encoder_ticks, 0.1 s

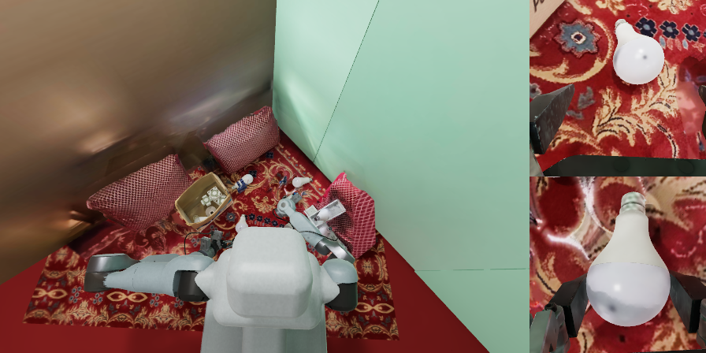R joints -48 73 -17 77 93 8 64, 462 -135 44, 38 -15 -92, -73 -65 -20, 60. L joints 64 -13 48 -116 -67 -18 -22, 219 224 153, 56 -34 -75, -25 -94 24, 100. Camera 22 9 1464, 40 2 -92, 4 -100 0
1505,2879,1852,2922,3105,2136,2779,60,2773,1905,2593,725,1280,1847,1795,100

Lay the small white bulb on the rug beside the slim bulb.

1498,2854,1822,2970,3113,2138,2792,19,2773,1905,2593,725,1280,1847,1795,101
